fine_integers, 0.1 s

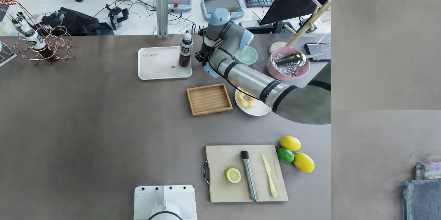R 764 -242 17, 0 0 -100, 0 -100 0, 0. L 466 835 228, -1 11 -99, -1 -99 -11, 88. Camera 175 -4 810, 36 -1 -93, -2 -100 0
76436,-24244,1690,-31407,-54,4,0,46645,83536,22773,-30279,172,185,8780

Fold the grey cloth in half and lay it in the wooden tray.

76438,-24220,1713,-31407,-54,4,4000,46647,83533,22776,-30279,173,184,8780
